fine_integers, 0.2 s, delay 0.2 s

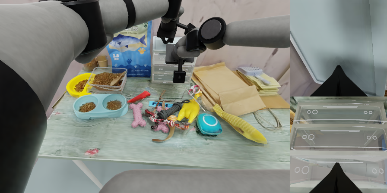R 602 -68 148, 68 -5 -74, 7 100 0, 0. L 677 -26 193, 43 -2 -90, -86 31 -42, 0. Base. Camera 65 61 478, 70 0 -72, 0 -100 0
60250,-6786,14806,796,23971,-368,0,67676,-2649,19293,-16228,22358,-3885,0,0,0,0

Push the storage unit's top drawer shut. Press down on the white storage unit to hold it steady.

60499,-6658,14647,729,24009,-315,0,67481,-2851,18719,-16254,22499,-3849,0,0,0,2
